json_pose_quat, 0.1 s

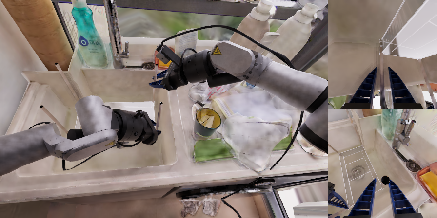R 536 -49 48, 34 67 -66, 90 -43 3, 30. L 382 -58 -42, 31 -59 -74, 90 43 3, 29. Camera 115 7 507, 53 -15 -83, -10 -99 12
{"right": {"position": [0.536, -0.049, 0.048], "rotation": [0.209, -0.768, -0.492, -0.352], "gripper": 0.030}, "left": {"position": [0.382, -0.058, -0.042], "rotation": [0.311, 0.502, 0.787, -0.178], "gripper": 0.029}}

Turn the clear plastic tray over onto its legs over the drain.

{"right": {"gripper": 0.024}, "left": {"position": [0.382, -0.059, -0.042], "rotation": [0.312, 0.503, 0.786, -0.178], "gripper": 0.024}}
